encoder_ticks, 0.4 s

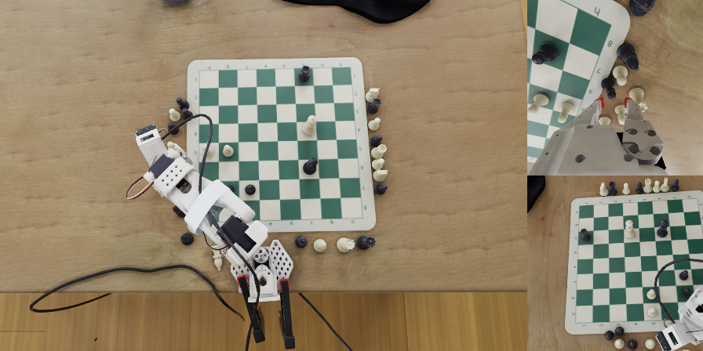R joints -44 -4 23 64 -290, 139 143 52, 9 8 -99, -37 93 4, 24. Camera 1 0 715, 20 -2 -98, -7 -100 1
1544,2000,2310,2782,-1251,24

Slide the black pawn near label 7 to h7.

1544,2061,2313,2741,-1251,24
